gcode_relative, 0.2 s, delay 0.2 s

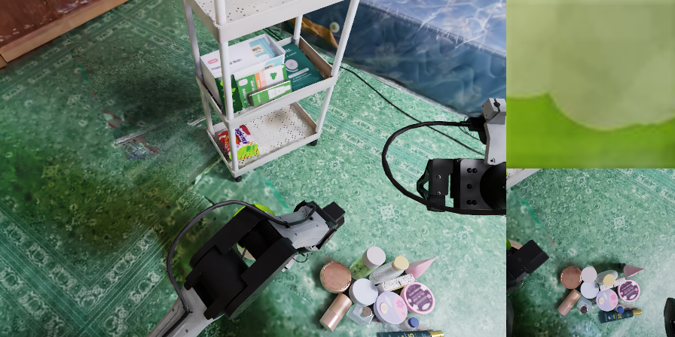R 281 -280 506, 49 -1 -87, -3 -100 -1, 98. L 314 -36 98, 16 35 -92, 85 -52 -5, 66. Camera 56 13 907, 53 1 -85, 2 -100 0

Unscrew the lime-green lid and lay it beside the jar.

T2 G91 G1 X5.6 Y12.7 Z0.4 A1.2 B-0.7 C-0.4 S65.0
